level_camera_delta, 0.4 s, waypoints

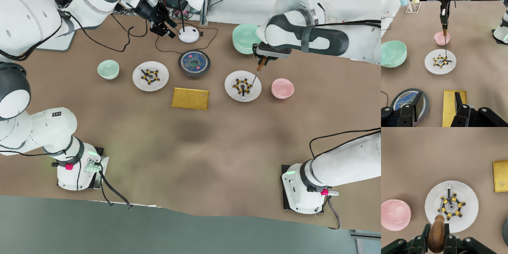R 333 762 651, 1 100 0, -98 1 19, 24. L -61 623 686, 70 71 -5, -7 0 -100, 49. Camera 1044, 1 92 40, 100 -1 0

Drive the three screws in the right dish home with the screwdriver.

R499506500500499500476 L500500500500500500499
